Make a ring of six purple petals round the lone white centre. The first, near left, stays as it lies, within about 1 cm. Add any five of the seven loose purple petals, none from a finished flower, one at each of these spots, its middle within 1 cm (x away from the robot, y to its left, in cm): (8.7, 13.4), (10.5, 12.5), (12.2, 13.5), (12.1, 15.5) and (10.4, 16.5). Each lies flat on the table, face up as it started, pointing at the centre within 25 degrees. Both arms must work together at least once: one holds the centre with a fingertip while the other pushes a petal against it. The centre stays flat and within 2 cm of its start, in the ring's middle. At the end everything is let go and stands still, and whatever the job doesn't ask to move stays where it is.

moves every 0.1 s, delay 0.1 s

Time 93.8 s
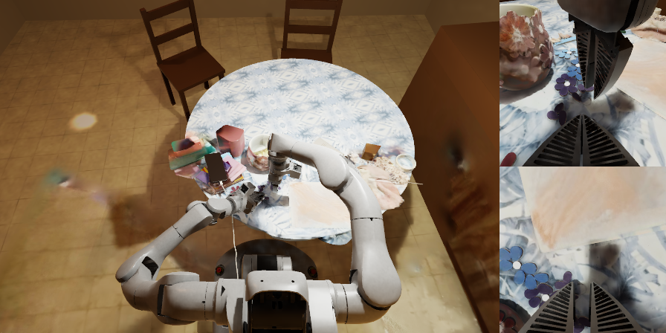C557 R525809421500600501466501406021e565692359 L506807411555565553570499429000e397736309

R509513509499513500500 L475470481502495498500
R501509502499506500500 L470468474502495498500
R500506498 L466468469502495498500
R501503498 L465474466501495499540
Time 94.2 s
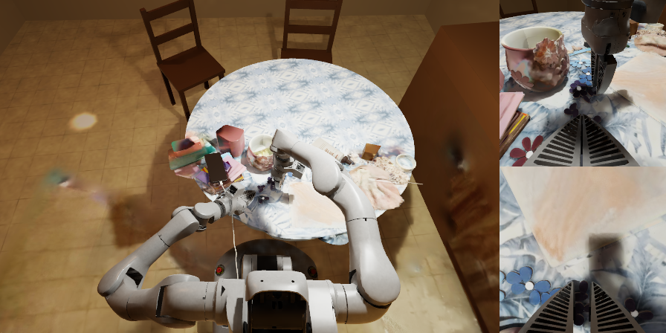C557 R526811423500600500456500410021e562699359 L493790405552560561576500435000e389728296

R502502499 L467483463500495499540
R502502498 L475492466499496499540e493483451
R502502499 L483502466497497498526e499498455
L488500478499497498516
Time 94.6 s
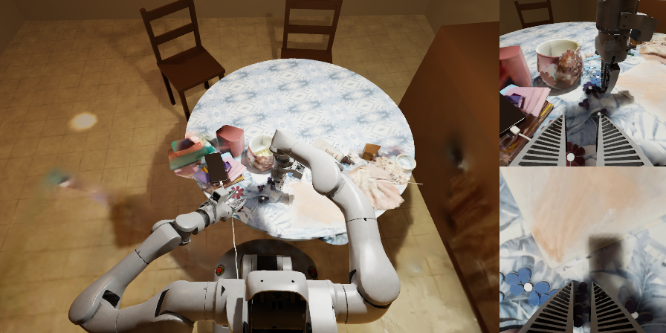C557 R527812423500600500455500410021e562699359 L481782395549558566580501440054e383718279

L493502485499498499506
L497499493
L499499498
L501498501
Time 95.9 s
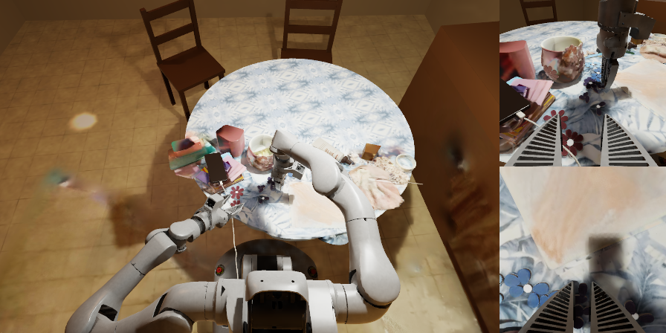C557 R527812423501600500454500411021e562699359 L479782391548558566581499441059e383718271

R495507499500505501500
R494506498
R496503499
R497502500
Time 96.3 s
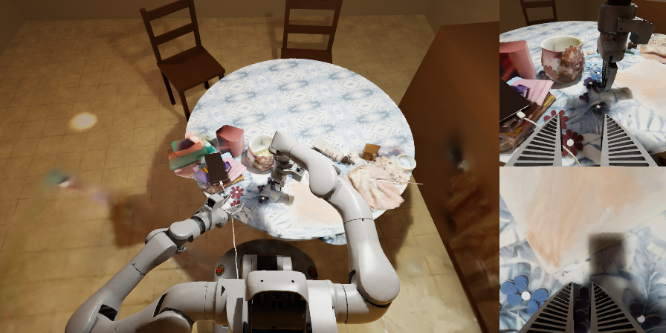C557 R527815423501600500450500414021e560702358 L479782391548558566581499441059e383718271

R497501500500500501495
R497501500500500501495
R496501499500500501494
R496501499500500501494
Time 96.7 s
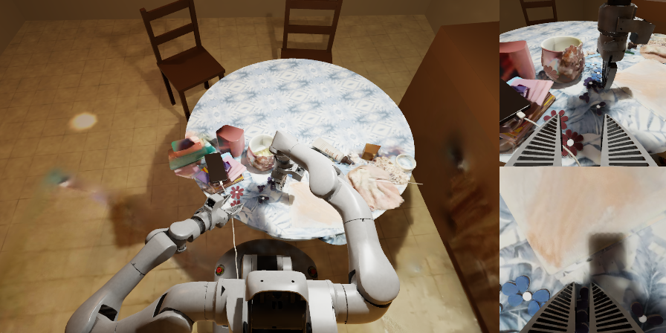C557 R528815423501600500449501414016e560702358 L479782391548558566581499441059e383718271

R496501499500500500494
R496499499500500501495
R497498498500500501495
R498498499500500500495
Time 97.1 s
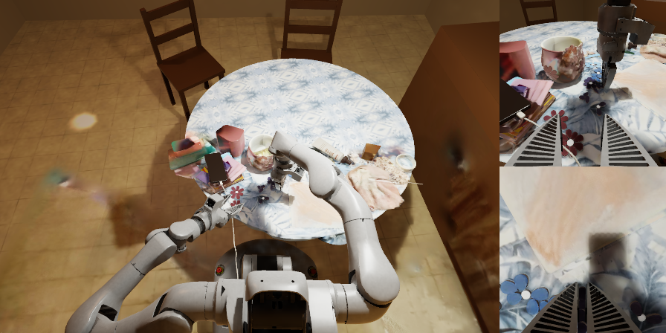C557 R527815423500600501450501414010e560702358 L479782391548558566581499441059e383718271

R498498499499500500495e497503499
R499498500500500500495
R499495500500500501507
R499491500
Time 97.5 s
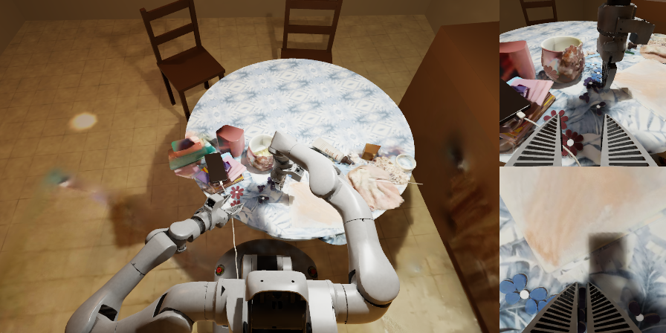C557 R527814422501600500450500413009e560702358 L479782391548558566581499441059e383718271

R497483500500502500500
R494478497500504500500
R483482484501516500500
R474489472501528500500
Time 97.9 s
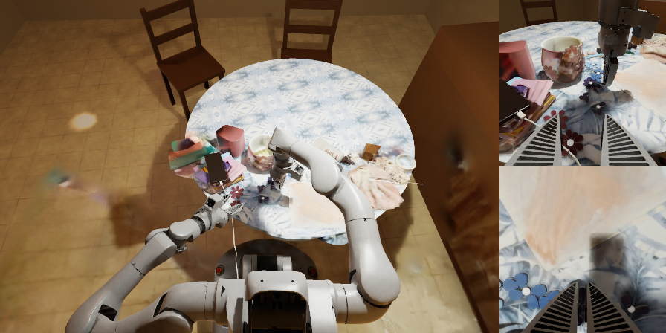C557 R523808420499600501442500419010e561700359 L479782391548558566581499441059e383718271

R474499460499535499500
R471506452498540499500
R474509454498537499500
R476510455497536498500e525499502
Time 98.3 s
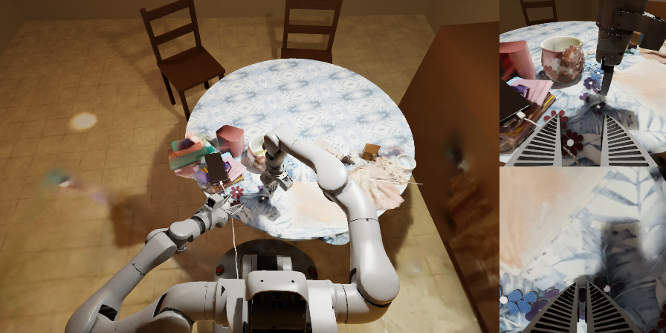C557 R513810413497600503422500438010e562701359 L479782391548558566581499441059e383718271

R487505462496529497500e519496502
R502502472496522495500e514495501
R507499485498513496500e508496501
R505498500500503498500
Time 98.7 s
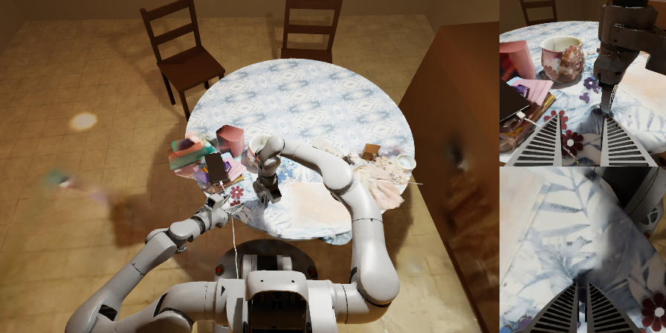C557 R509812403500600499409499459010e566701359 L479782391548558566581499441059e383718271

R501498504
R500499502
hold
hold
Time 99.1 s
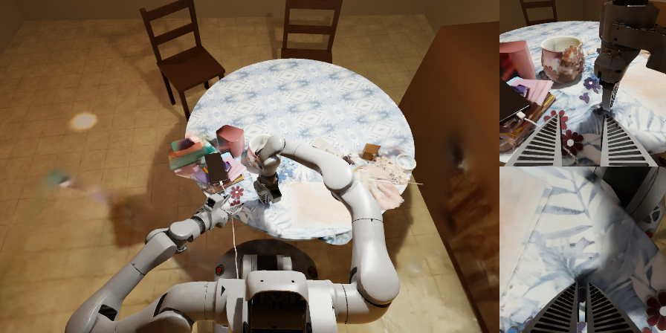C557 R510811404500600500409500459010e566701359 L479782391548558566581499441059e383718271

hold
hold
R499504501
R499508502501501500500
R500507501
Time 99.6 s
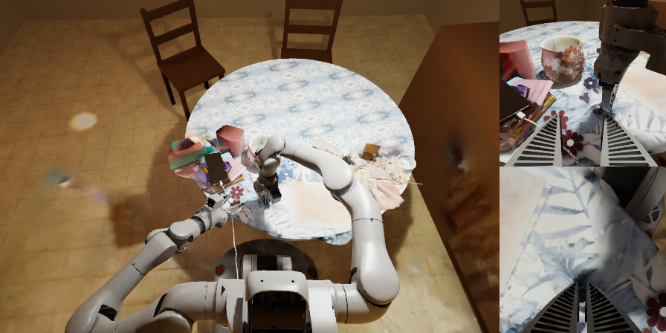C557 R509813404500600500408500460010e566702359 L479782391548558566581499441059e383718271

R501506501
R503504502
R502503501
R502502502500500500514
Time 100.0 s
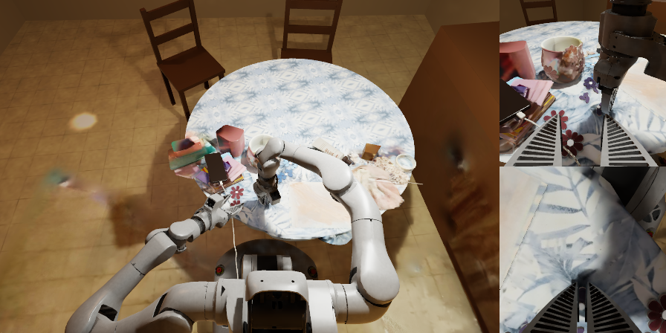C557 R509814404500600500408500460010e566703359 L479782391548558566581499441059e383718271

R502502502500500500506
R502501501
hold
hold
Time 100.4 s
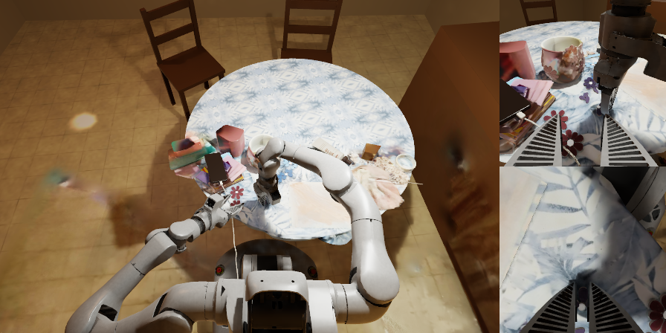C557 R509815404499600500408499460016e566703359 L479782391548558566581499441059e383718271

R501500502
hold
R501496501
R501492500
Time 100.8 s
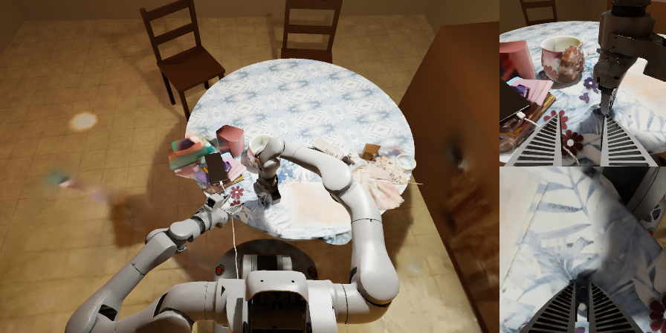C557 R510814404500600500408500460016e566703359 L479782391548558566581499441059e383718271

R499486501500502500500
R498482502500504501500
R496485511503515501507
R495489519505526501507
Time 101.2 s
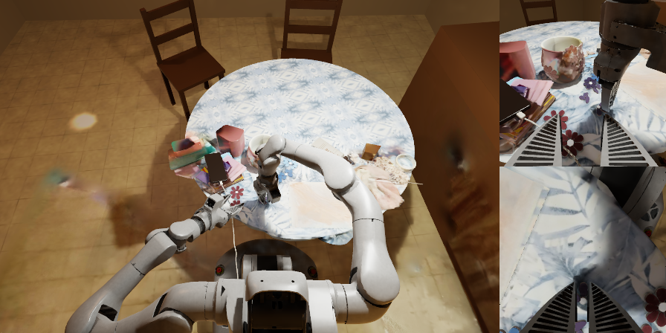C557 R509809405500600501405500469018e568700359 L479782391548558566581499441059e383718271

R495495527507537501500
R494498532508544501500
R494502529507541500500e492512499
R491506524505536500500e480517498
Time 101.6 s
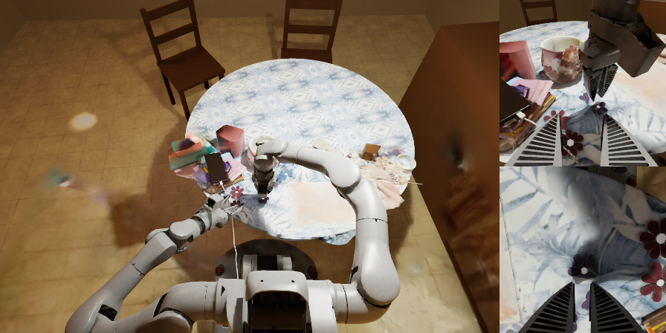C557 R508808419504599512403501524022e569700359 L479782391548558566581499441059e383718271

R491511513503525500500
R492510507502515500500
R494506501500507500500
R495502498
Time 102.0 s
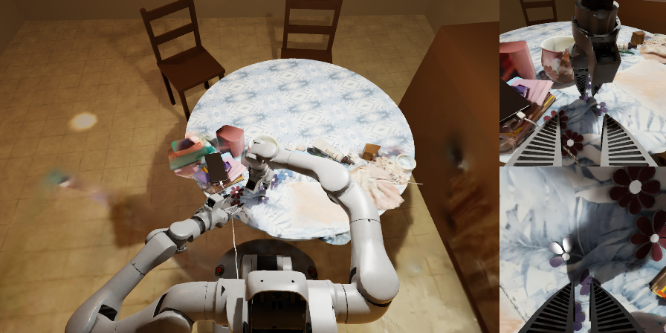C557 R507812424509599515412501548022e564705358 L479782391548558566581499441059e383718271

R495500497
R495499497
R495499497
R495499497
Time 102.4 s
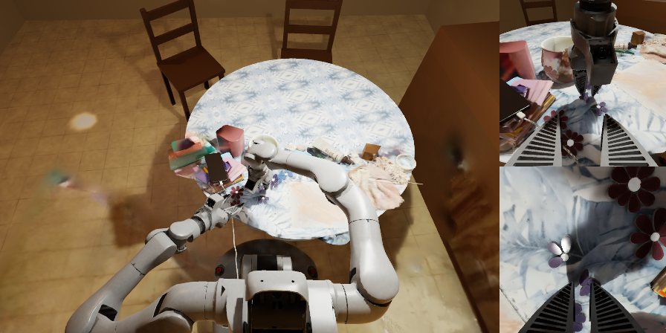C557 R506812423509599514412501548022e563705358 L479782391548558566581499441059e383718271

R497500499
hold
hold
hold
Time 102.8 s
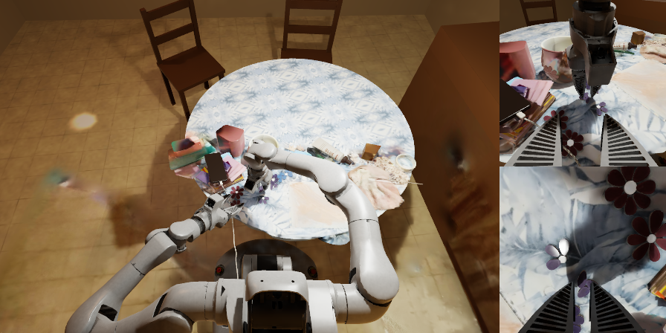C557 R506812423508599514413500549022e563706358 L479782391548558566581499441059e383718271

hold
R500501500500500500478
R500502501500500500478
R500503501500500500495
R500504500
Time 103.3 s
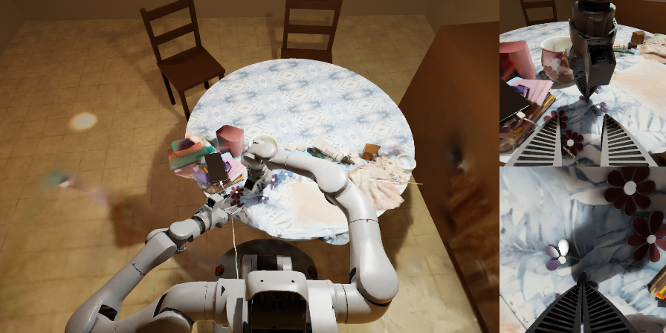C557 R505812423508599514413500549000e562705358 L479782391548558566581499441059e383718271

R501504500e499493501
R501504501e498492501
R501500505
R502502504
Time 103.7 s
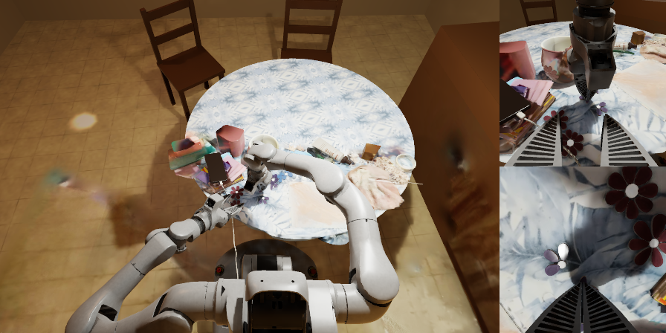C557 R505814422507599513413500549000e562705358 L479782391548558566581499441059e383718271

R503502502
R503502502
R504502499500498500500
R506502496500497500500e507487503
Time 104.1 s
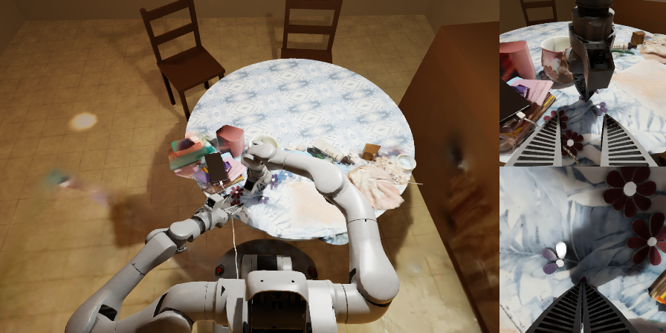C557 R505814423507599513413500549000e562704358 L479782391548558566581499441059e383718271

R508502495500495499500e508485503
R509501494500495498500
R508502494500495499500
R509502495501495499500
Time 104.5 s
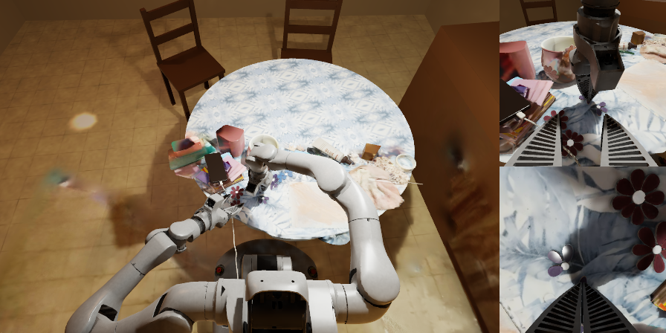C557 R505814421506599514410499543000e564700359 L479782391548558566581499441059e383718271

R510502496501495499500
R511502496500495499500
R512502496500495498500
R511502496500495498500
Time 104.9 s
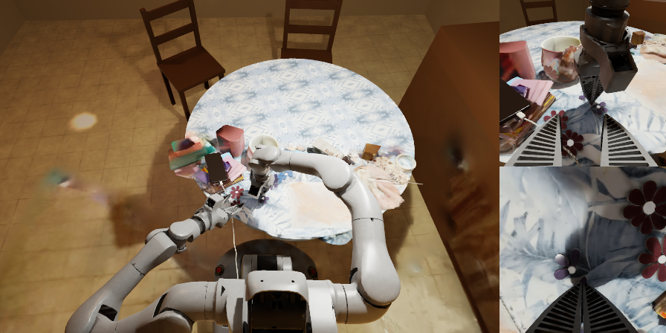C557 R506814418504599514407499537000e568698359 L479782391548558566581499441059e383718271

R511502496500495499500
R511502496500496499500
R510502498500497498500
R507502500
